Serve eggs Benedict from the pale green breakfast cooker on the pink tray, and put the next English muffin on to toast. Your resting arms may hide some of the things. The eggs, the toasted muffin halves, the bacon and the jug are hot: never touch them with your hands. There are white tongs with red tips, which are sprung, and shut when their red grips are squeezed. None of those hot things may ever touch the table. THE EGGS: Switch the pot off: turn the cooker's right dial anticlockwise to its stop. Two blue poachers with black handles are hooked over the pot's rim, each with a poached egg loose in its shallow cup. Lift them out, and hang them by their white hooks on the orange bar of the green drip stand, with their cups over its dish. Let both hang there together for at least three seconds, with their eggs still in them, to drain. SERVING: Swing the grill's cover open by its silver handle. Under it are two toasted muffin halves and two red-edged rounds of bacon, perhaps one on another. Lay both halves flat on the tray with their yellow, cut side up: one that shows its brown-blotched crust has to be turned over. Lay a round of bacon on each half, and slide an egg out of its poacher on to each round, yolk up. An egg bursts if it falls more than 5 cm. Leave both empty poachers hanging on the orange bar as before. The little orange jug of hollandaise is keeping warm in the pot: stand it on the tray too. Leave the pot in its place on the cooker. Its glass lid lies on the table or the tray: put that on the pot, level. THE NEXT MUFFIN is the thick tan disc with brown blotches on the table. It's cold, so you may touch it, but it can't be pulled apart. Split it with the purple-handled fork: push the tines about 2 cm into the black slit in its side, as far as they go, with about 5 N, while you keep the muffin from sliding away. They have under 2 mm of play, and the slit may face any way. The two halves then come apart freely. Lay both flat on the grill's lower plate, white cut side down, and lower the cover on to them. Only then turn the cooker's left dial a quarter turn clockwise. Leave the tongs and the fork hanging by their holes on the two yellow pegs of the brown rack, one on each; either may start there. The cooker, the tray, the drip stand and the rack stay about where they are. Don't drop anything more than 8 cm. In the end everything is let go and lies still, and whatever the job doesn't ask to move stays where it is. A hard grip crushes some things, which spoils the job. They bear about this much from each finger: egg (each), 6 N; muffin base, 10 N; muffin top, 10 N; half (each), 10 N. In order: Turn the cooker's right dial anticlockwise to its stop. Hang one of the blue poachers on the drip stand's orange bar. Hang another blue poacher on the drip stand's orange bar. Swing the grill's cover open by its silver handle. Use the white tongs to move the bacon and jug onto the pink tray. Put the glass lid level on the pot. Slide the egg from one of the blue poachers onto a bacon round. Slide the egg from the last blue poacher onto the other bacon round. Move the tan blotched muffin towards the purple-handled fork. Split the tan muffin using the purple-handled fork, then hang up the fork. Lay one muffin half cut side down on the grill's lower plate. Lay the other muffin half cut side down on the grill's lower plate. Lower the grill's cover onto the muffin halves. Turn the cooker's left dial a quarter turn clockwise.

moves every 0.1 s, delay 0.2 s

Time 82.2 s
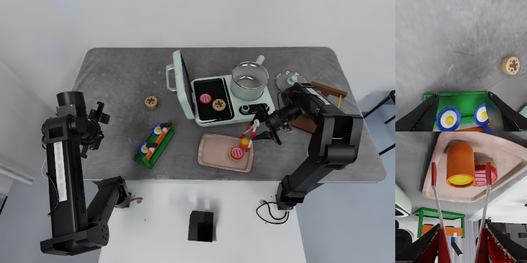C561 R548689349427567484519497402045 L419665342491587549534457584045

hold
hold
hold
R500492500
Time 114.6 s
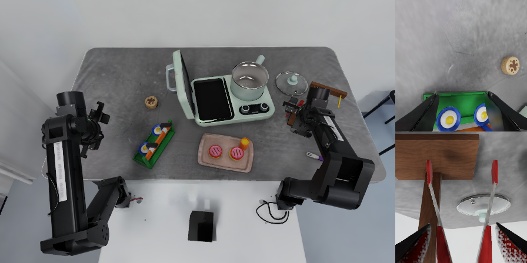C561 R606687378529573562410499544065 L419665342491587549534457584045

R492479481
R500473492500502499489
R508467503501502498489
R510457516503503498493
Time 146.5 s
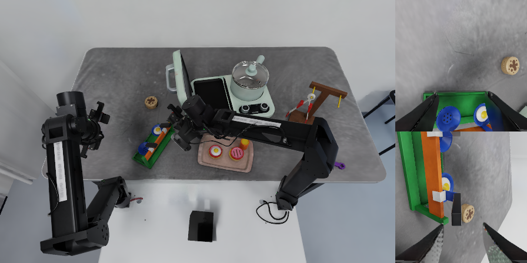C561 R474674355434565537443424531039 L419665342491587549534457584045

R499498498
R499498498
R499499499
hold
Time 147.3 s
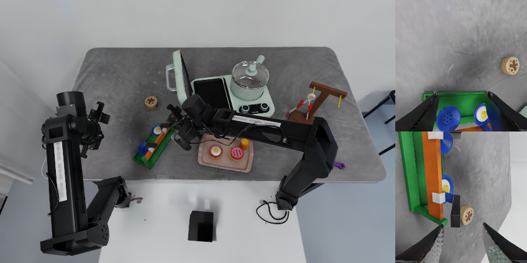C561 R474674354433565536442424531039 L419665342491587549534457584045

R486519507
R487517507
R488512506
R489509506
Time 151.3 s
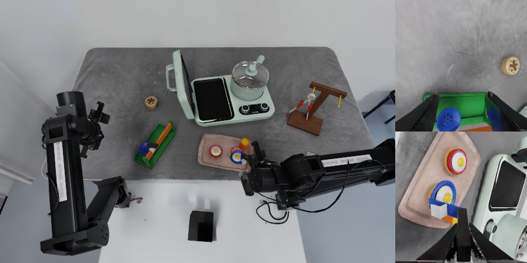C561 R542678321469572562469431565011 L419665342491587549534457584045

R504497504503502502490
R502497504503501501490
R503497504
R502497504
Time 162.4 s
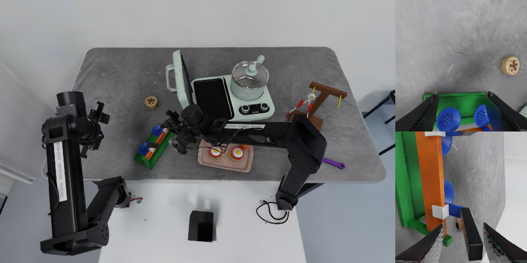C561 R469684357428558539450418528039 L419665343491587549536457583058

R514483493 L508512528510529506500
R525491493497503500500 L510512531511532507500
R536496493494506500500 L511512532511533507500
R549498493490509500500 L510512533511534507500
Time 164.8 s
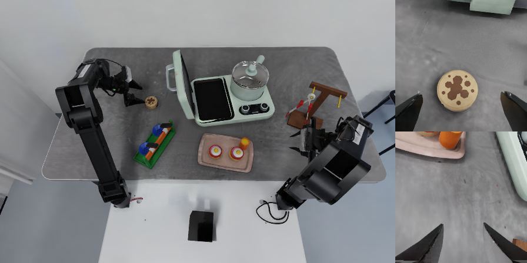C561 R590694342450579534517471594039 L438698406570570513520497402078

R555513485487509504500 L505504497499506499500
R552514484487509505500 L503502495498502498500
R549514484487509505500 L502502496
R539512485489507505500 L503501496498500498500
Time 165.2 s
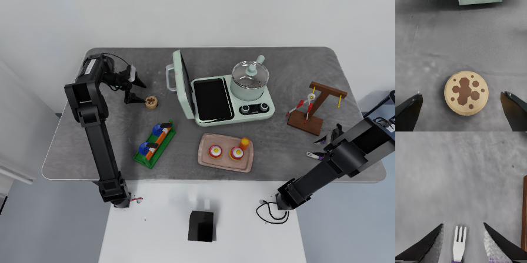C561 R617701337451583528533488594039 L439700408570572505504502400078

R530510487491506504500 L503501497497500498500
R513504491494504504500 L502501498
R500499495496501503500 L502500499
R494496497498500503500 L502500499
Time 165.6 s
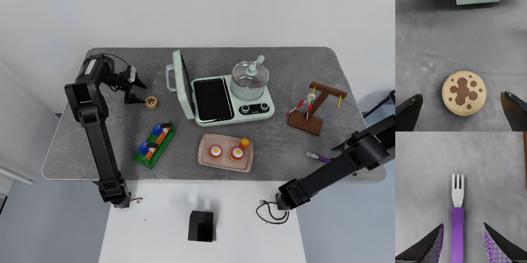C561 R631706333451584524542498591039 L439701407570571503504500400078

R493497497498499503500
R494497497498499503500
R494497497498499503500
R495498498
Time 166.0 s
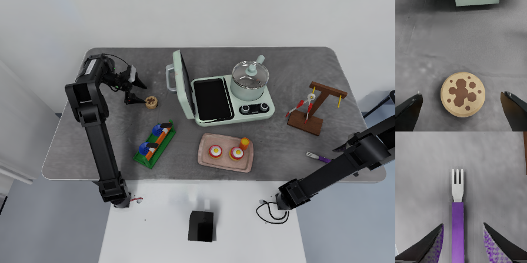C561 R631706333451584524542499591039 L440701407571571503504500400078

R497499499
hold
hold
hold
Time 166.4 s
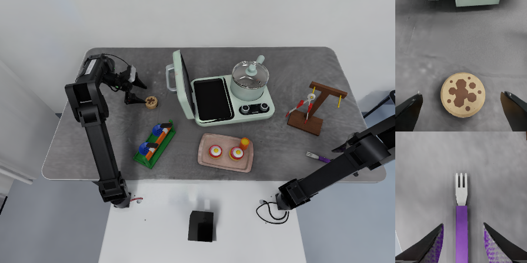C561 R630705333449583522541501591039 L440701407571571503504500400078

hold
L504509500
L509517500
L510523501
L509523503
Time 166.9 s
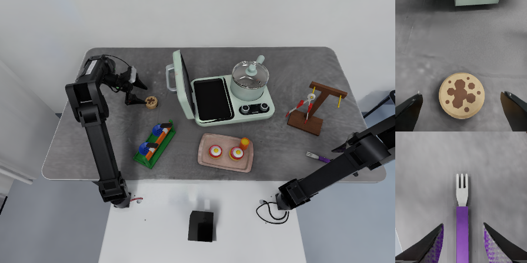C561 R630705333449583522541501591039 L441703407571570502504499400078

L505522504
L503520503
L501516503
L500514503
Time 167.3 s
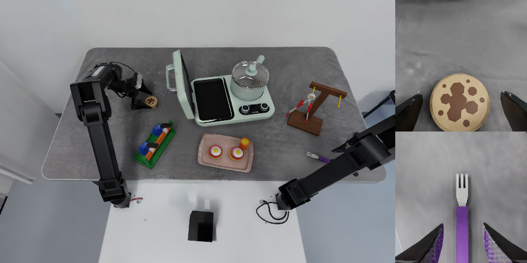C561 R630705333449583522541501591039 L444712406571570502504499400078

L499508502
L499503502
L499500502501499501495
L499500502501499501495
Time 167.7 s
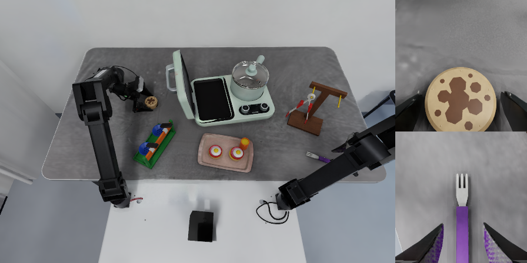C561 R630705333449583522541501591039 L444716407571570502504499400078

L499499501501499501494
L499498502501500501494
L499499501501500501494
L499500500500500501494
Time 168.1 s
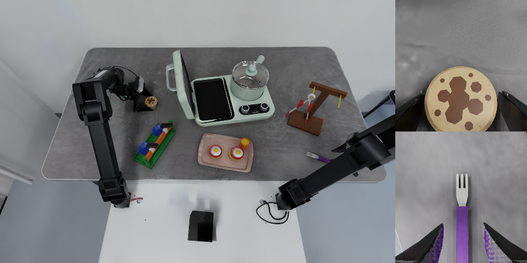C561 R630705333449583522541501591039 L444716407571571503504500400071

L499501500500500501494
L499500500500500501494
L500500500500500500494
L500500500500500500494
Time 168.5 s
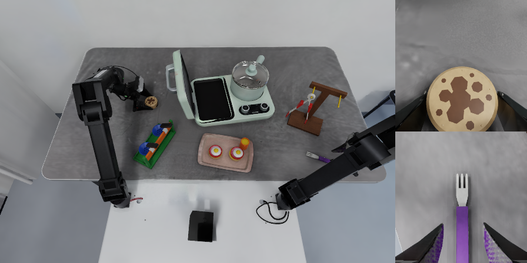C561 R630705333449583522541501591039 L444716407570571503504500400062

hold
hold
hold
L500493500500500500507
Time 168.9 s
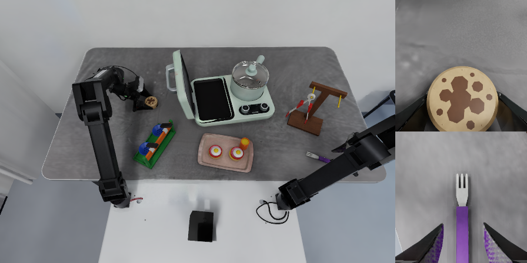C561 R630705333449583522541501591039 L444716407570571503504500400060

L500486500
L500479500
L501477500
L502470494
L503463488499499499500
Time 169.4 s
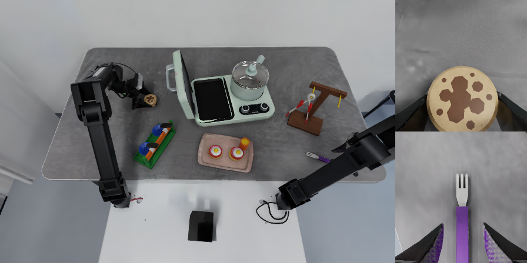C561 R630705333449583522541501591039 L444711407570571503504501400060

L504450483499498499500
L505443480499497499500
L509440477499496499500
L512439476499495499500
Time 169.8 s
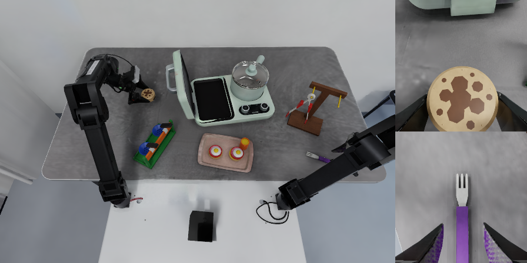C561 R630705333449583522541501591039 L445695403570572505506501400060

L515439476499494498500
L518440476498493498500
L523442477498492498500
L528443476498491498500
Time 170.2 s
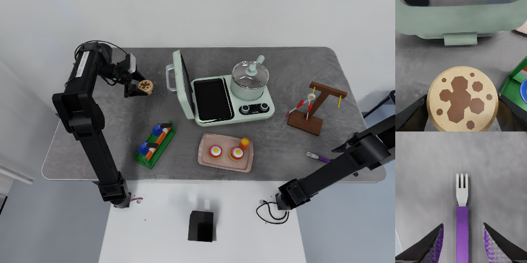C561 R630705333449583522541501591039 L449669394569572510513502401060

L535449477499491498500
L539454478499491499500
L547464481499493499500
L552472484499494500500
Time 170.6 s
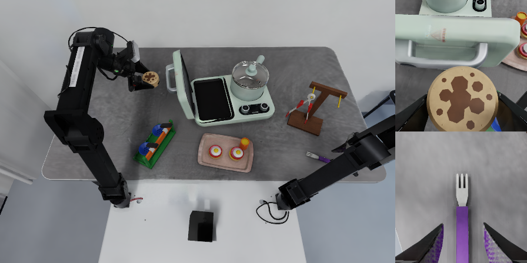C561 R630705333449583522541501591039 L462649383569571515522500402060

L558484488500495500500
L560492491501496499500
L562502494501498499500
L562508495501500499500
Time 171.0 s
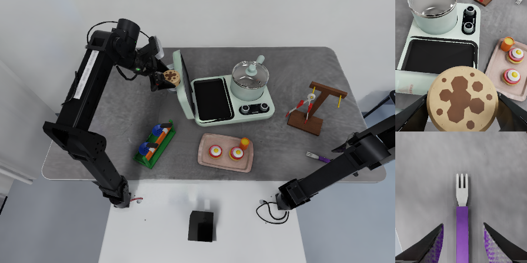C561 R630705333449583522541501591039 L481642376568572516524499403060

L562514496501501499500
L561518497502502499500
L560522497502503498500
L560524497502504498500
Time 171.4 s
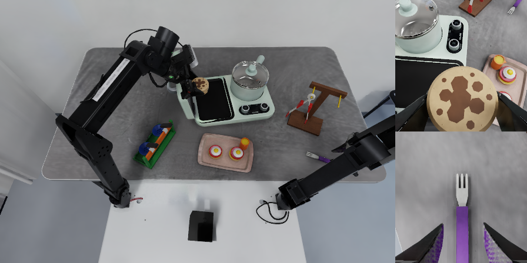C561 R630705333449583522541501591039 L505647371568573513521498402060

L559527496502505498500
L558528494503506498500
L556529492503506497500
L555531491503507497500
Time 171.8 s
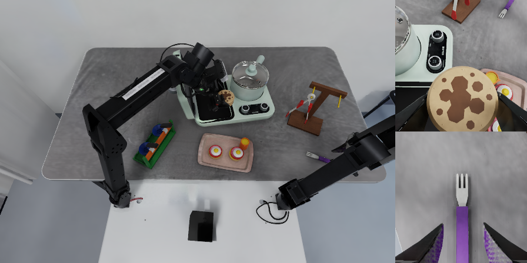C561 R630705333449583522541501591039 L527659367568573508514498401060

L554533489503506498500
L553535488502506498500
L552535487502505497500
L550537486502504497500
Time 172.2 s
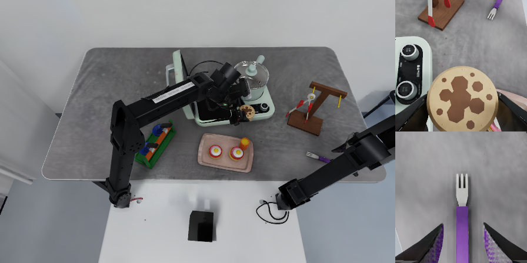C561 R630705333449583522541501591039 L549676359568573500503498400060

L548539486503501497500
L547539485503500497500
L545539486502498496500
L543539487502496496500
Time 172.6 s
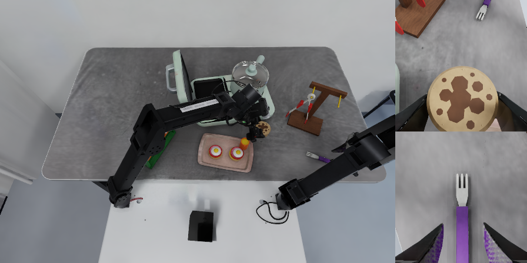C561 R630705333449583522541501591039 L563691352568574497498498400060

L536533491502494497500
L531526494502494497500
L519511499502496497500
L510501504502497497500
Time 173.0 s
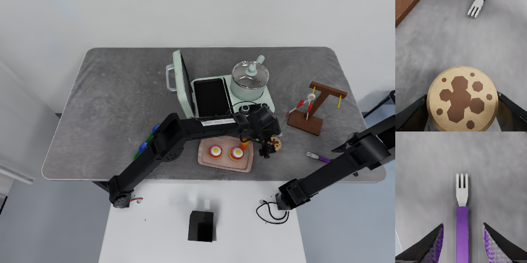C561 R630705333449583522541501591039 L576707345568574500501498400060

L505495507502498497500
L505496506502499497500
L504496506502499497500
L504496505502499497500
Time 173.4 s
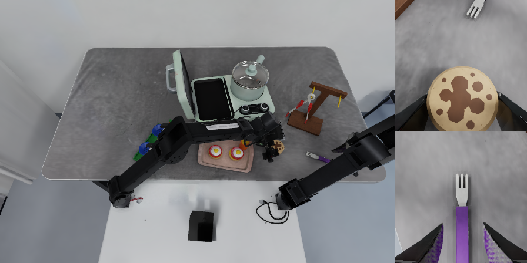C561 R630705333449583522541501591039 L579709344568573501503499400060

L503498504
L501500502
hold
hold
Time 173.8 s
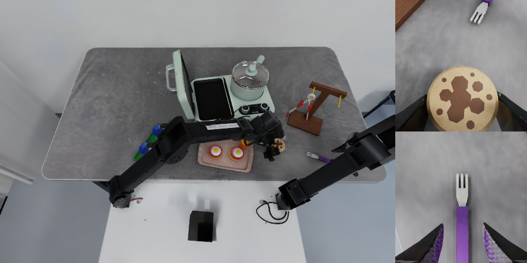C561 R630705333449583522541501591039 L580708345570572503504500400060

hold
hold
L500508501
L500516502
L500519502
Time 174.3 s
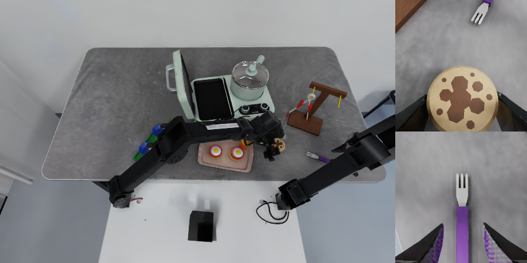C561 R630705333449583522541501591039 L580708345570571503504500400060

L500518501500499500500
L501512500
L502510500
L502506499
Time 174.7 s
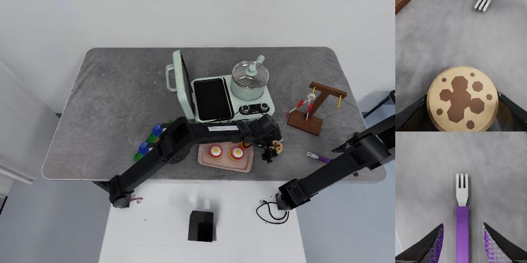C561 R630705333449583522541501591039 L580715346570571504505500400060

L501503499
L499503499
L499503499
L499503499
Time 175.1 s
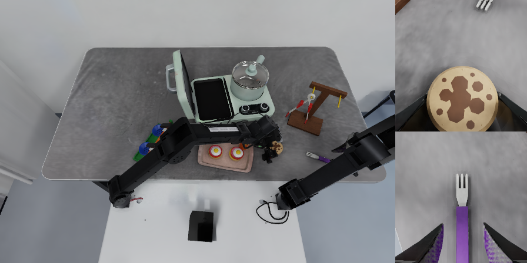C561 R630705333449583522541501591039 L580716346571571504506501400060

L499502499
L499502499
L499502499
L499502499
L499502499
L499502499
L499502500
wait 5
R497509501
R493519502
R492523504
R494521505
R496517505
R497515504
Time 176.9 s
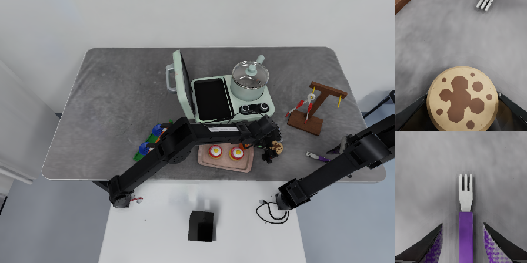C561 R627711333448583521540502591039 L580716346571571504506501400060

R498509503
R500503503
R500500502501501501460
R500500502501501501460
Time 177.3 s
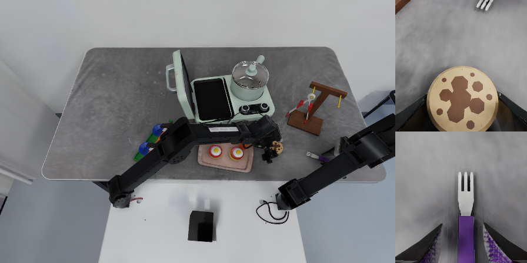C561 R626716334449583521540502591039 L580716346571571504506501400060

R500500501501501501474
R500500501501501500485
R500500501501501500485
R500500501501500500485
